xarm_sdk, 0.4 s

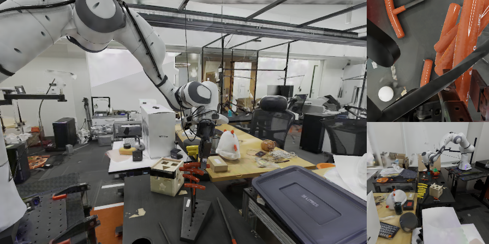R 602 -85 255, -35 -30 -89, 43 79 -44, 16. Camera 168 -567 562, 56 80 -20, 82 -58 0
arm.set_servo_cartesian([601.9, -85.3, 255.3, -153.8, -8.4, 147.6])
arm.set_gripper_position(162)

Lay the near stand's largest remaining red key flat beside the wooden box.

arm.set_servo_cartesian([601.8, -83.4, 313.6, -154.2, -8.6, 150.7])
arm.set_gripper_position(0)
